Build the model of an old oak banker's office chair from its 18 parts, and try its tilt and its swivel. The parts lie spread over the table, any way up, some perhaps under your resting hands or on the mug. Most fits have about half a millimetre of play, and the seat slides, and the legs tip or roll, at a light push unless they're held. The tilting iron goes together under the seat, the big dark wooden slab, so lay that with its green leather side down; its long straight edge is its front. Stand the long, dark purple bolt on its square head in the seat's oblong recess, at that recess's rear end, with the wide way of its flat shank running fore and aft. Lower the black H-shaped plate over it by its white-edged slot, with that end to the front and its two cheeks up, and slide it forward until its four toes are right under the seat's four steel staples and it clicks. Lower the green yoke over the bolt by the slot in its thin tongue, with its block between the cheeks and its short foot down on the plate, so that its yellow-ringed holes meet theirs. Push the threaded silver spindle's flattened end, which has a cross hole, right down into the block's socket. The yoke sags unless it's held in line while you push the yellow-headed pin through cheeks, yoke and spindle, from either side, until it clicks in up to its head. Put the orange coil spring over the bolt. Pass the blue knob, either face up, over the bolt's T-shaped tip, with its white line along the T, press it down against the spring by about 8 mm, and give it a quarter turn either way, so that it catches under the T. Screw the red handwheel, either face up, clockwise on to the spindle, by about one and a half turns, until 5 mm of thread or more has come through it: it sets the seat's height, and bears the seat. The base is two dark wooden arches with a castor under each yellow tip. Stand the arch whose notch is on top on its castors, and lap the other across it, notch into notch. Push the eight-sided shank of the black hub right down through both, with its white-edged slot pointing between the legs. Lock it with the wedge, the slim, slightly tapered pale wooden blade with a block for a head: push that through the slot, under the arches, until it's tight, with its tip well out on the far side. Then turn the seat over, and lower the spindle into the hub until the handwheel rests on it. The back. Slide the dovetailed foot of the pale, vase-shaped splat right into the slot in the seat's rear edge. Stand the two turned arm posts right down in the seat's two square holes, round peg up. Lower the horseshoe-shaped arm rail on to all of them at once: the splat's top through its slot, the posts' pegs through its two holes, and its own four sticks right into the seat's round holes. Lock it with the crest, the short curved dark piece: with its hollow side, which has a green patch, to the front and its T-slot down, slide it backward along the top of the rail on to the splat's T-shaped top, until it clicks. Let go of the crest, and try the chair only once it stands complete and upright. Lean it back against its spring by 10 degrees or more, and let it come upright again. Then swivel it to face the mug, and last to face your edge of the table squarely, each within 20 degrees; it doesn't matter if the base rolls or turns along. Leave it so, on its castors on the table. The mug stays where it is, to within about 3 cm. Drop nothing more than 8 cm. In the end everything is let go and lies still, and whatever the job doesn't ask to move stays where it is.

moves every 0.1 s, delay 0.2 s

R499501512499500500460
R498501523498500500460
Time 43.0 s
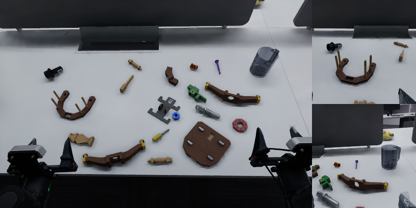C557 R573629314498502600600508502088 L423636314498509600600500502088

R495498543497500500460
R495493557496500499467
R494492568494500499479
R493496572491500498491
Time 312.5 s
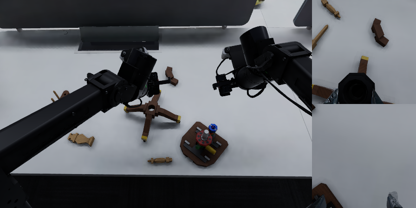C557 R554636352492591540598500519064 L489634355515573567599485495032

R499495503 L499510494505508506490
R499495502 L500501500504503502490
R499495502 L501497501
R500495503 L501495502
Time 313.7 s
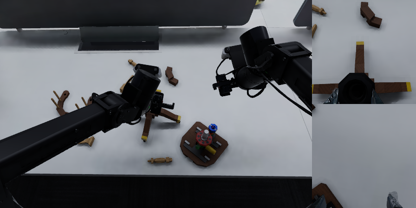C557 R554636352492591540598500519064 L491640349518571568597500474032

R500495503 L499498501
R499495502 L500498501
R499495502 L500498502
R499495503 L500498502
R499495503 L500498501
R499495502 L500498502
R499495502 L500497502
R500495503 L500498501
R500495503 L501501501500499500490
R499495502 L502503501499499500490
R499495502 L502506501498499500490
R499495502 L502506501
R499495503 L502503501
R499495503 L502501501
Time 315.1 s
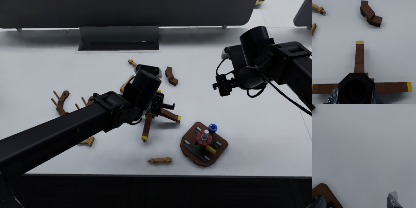C557 R554636352492591540598500519064 L491642349517572567597501475032

R500496502
R500496502
R499496502
R499497502
R500497502
R500497503
R499497502
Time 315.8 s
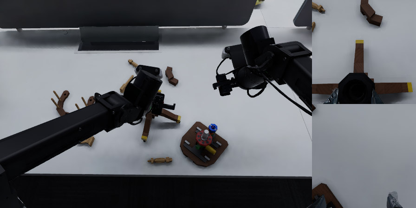C557 R554636353492591540598500519064 L491642349517572567597500475032

R499497502
R500497502
R500497503
R499497502
R499497502 L500504500
R500497503 L500509500
R500497503 L500512500
R499497502 L500514500
R499497502 L500514500
R499497502 L500515500
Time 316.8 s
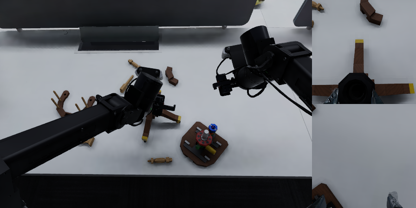C557 R554636353492591540598500519064 L491645349517572567597500475032

R500497502 L500514500
R500497502 L500513500
R500497503 L499509501
R499497502 L499509500499500500490
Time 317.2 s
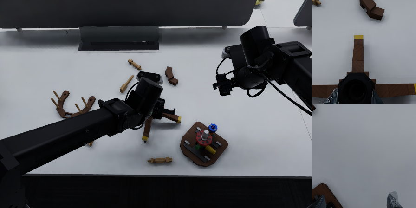C557 R554636352492591540598500519064 L491650349517572567597500475032

R499497502 L499510500
R499497502 L500509499
R500497502 L500509499
R500497503 L499509499
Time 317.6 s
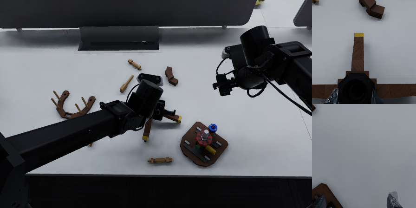C557 R554636352492591541598500519064 L492652350517572567597500475032

R500497502 L499509499
R499497502 L499509498
R499498502 L499507498
R500498502 L499505499
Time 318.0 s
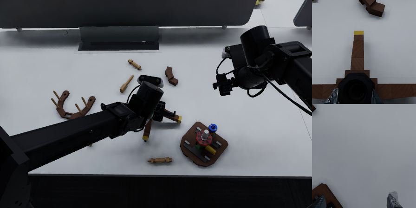C557 R554635353492591541598500519064 L492653350517572567597500475032

R500498502 L499505499
R500497502 L499504499
R500497502 L498504499
R500498502 L499504499
R500498502 L499504498
R499497502 L499504499
R499498502 L498504499
R500498502 L498504499
R500498502 L499503499
R500498502 L499504498
R500497502 L499504498
R499498502 L499504499499500500516
R499498502 L498503499499500500516
R500497502 L498503499499500500514
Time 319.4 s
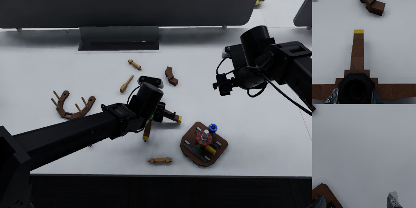C557 R554635353492591541598500519064 L492654350517572567597500475032

R500498502 L498504499
R500498502 L499503499
R500498502 L499503499
R500498502 L498503499
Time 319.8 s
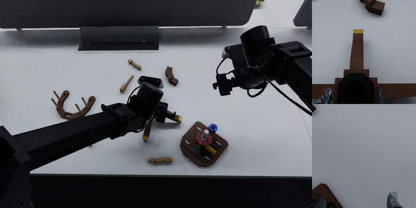C557 R554635353492591541598500519064 L492654349517572567597500475047

R499497502 L497497493
R499498502 L495491487
R500498501 L493484483499500501483
R500498501 L493481482500500501483
R500498501 L492476486500500501489
R500498501 L492471490499501500500
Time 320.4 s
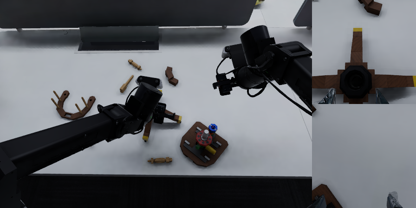C557 R554635353492591541598501519064 L491649346518572567597499475036

R500498501 L485476507500504499500
L480484521502507497500
L471505537504508498500
L471518545507510497500
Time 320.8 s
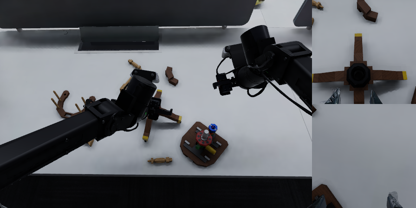C557 R554635353492591541598501519064 L488640345522571567596497472030

L470531547508511498500
L470536545509510499500
L473535539510509499500
L474533534510508500500
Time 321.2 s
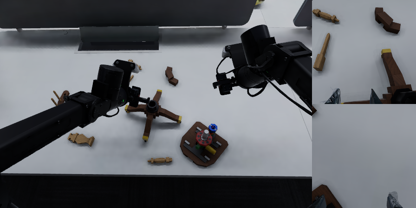C557 R554635353492591542598501519064 L475648362529566569593495465030

L478527526508507500500
L481523520506506500500
L486516513504504500500
L490512507503503500500
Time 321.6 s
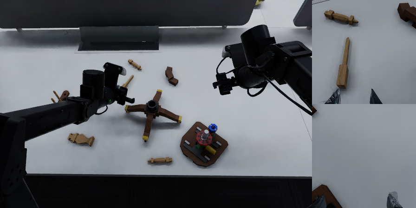C557 R554635353492591542598501519064 L464660374534560572591499458030

L495506503502502500500
L500503500
L500502498
L501502498
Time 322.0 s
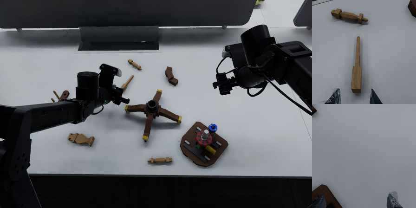C557 R554635353492591542598501519064 L461664377535558574590500457030

L501502498
L500502498
L500502498
L501502498
L500502498
L500502498
L500502498
L500502498
L501502498
L500501498
L500501499
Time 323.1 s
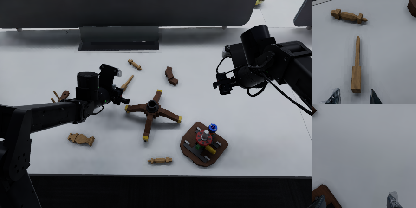C557 R554635353492591542598500519064 L461664376536557574590500456030

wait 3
L503506505
L504510509499501499500
L504509509
L505504508
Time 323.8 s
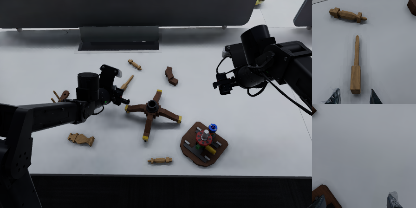C557 R554635353492591542598500519064 L461666377536558573590500456030

L505503508
L505503508
L503502506
L503502505
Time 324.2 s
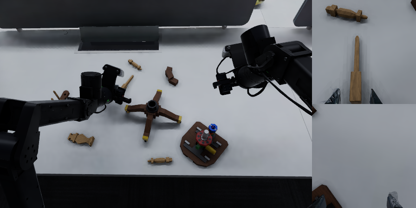C557 R554635353492591542598500519064 L462669380537558572589499455030

L504502506
L504503507
L504502506
L502500503
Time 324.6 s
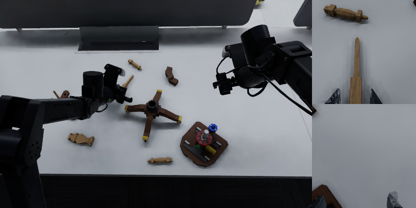C557 R554635353492591542598500519064 L463670382537558572589499455030

L501499502
L500499502
L500499501
L500498501
L500498501
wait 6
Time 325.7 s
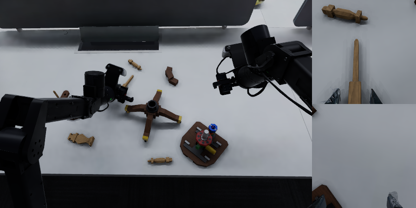C557 R554635353492591542598500519064 L463671383537558572589499455030

L500499501500500500470
L500500501500500500470
L500500500500500500483
L500501499500500500489
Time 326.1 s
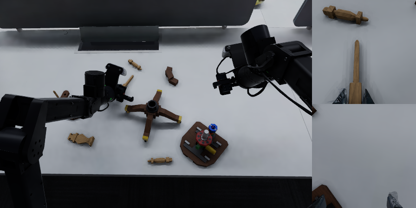C557 R554635353492591542598500519064 L463671383537558573589499455014

L500501500500500500489
L500501500500500500489
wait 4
R491505501499497500472 L500492499
R482509501499494500472 L500483499
R464517499498482500483 L497472490
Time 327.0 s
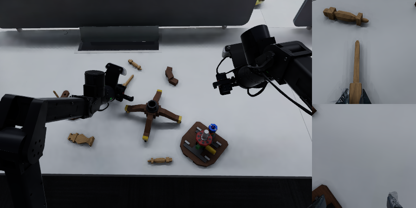C557 R554635353492590542598500519059 L464671383537558573589499455012

R452524496497471500500 L494465483
R441528491497458500500 L490463466502500503490
R438528488499450501500 L488466453502500505490
R442527486501449502500 L489472442504507508490
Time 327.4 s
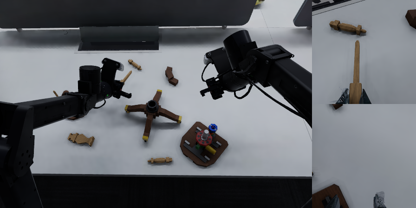C557 R540640352482591537591500542037 L462660379537557574589500455012

R448527485502451503500 L491479437507515509490
R459526487502460503500 L497497432507527507490
R466526488502467503500 L503509431507536504490
R477520491501478503500 L512523443503536497490
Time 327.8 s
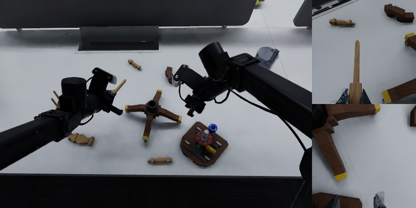C557 R521650347463590521551501586037 L459649357541555573584510446012

R484517492500486503500 L520530455500534490490
R492511494499493502500 L524531473497522488490
R495506496499497502500 L524528486495513490490
R497503496 L520518498497506493490
